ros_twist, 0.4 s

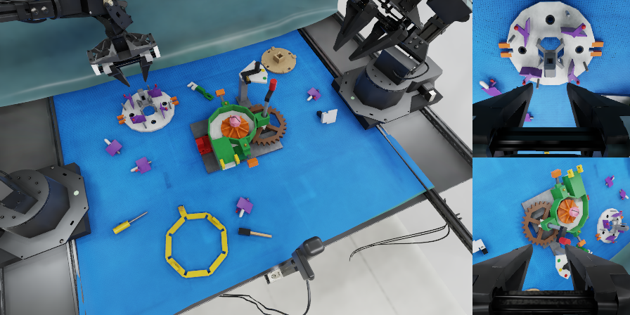R -34 -230 298, -8 58 -81, 39 77 51, 36. L 216 173 129, -1 0 -100, 4 -100 0, 36. Camera -331 135 646, 42 -20 -89, -39 -92 2

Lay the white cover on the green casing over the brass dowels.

right_twist: {linear: {x: 0.000, y: 0.000, z: 0.000}, angular: {x: 0.00, y: 0.00, z: 0.00}}
right_gripper: {position: 0.037}
left_twist: {linear: {x: 0.002, y: 0.003, z: -0.066}, angular: {x: 0.00, y: 0.00, z: 0.00}}
left_gripper: {position: 0.036}
